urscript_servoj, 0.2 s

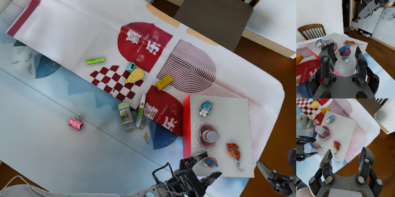R joints -31 -24 34 -90 -17 -26 41, 528 -276 222, 50 53 -68, 73 -68 0, 87. L joints 65 -90 -22 -75 68 36 11, 434 -156 158, 88 -47 -2, -47 -88 0, 57. Camera 395 42 754, 20 11 -97, 50 -87 0
servoj([-0.5343, -0.4200, 0.6001, -1.5759, -0.3008, -0.4546, 0.7197]) # right
rq_move(72) # right
servoj([1.1290, -1.5665, -0.3846, -1.3124, 1.1801, 0.6270, 0.1948]) # left
rq_move(135) # left

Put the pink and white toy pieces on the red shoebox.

servoj([1.1559, -1.5146, -0.3623, -1.4055, 1.2047, 0.6640, 0.1582]) # left
rq_move(132) # left
